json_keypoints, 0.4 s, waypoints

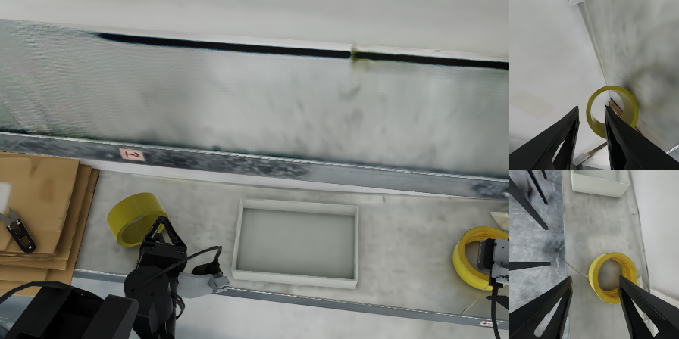R 335 -278 76, 27 49 -83, 96 -10 26, 63. L 366 237 77, 95 18 -25, -30 35 -89, 38. Camera -5 10 899, 52 9 -85, 10 -99 -5
{"right": {"points": [303.1, -337.1, 174.9, 295.3, -273.8, 65.1, 375.6, -281.8, 86.5]}, "left": {"points": [252.2, 214.8, 107.7, 357.5, 246.5, 51.8, 374.9, 226.6, 103.0]}}

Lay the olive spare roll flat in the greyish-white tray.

{"right": {"points": [303.1, -337.1, 174.7, 295.1, -273.8, 64.8, 375.9, -281.8, 86.4]}, "left": {"points": [253.1, 214.6, 110.6, 359.6, 246.7, 56.9, 376.0, 226.6, 108.8]}}
